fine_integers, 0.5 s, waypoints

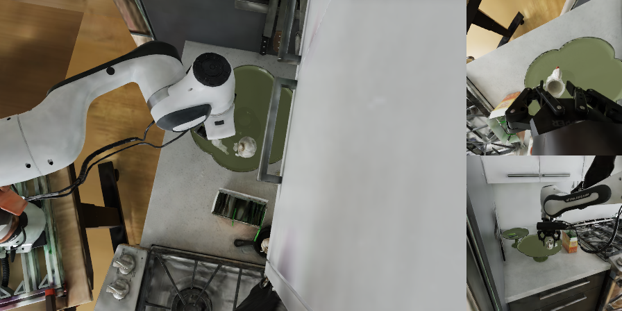R 692 99 139, -2 0 -100, 76 65 -2, 62. Camera 669 -170 1071, 5 18 -98, 97 -25 0
69235,9863,13920,-13021,-28397,142,6192

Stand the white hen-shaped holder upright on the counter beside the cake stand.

69254,9737,13860,-13180,-28493,29,911
